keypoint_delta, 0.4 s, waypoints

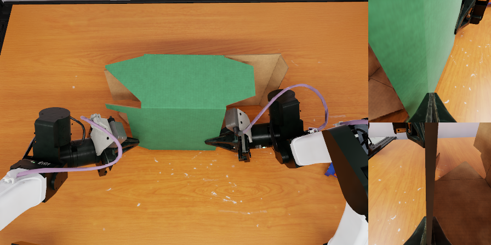R 46 788 293, -98 21 -1, 0 6 100, 3. L -128 760 277, 84 43 33, 38 -3 -92, 0. Camera 850, -2 92 40, 100 2 0

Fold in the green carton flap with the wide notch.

R499496500501502508501501499 L505506501496503511494502511
